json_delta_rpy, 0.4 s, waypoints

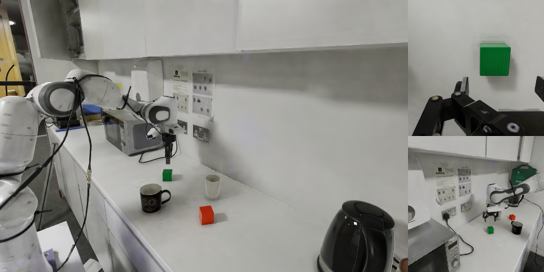R 637 91 111, -2 1 -100, 62 78 -1, 85. Camera 87 -786 577, 64 70 -30, 74 -67 3

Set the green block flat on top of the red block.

{"arm": {"position": {"x": -8.7, "y": 7.7, "z": -1.8}, "rotation": {"roll": -0.4, "pitch": -1.3, "yaw": -0.9}, "grip": 0.97}}
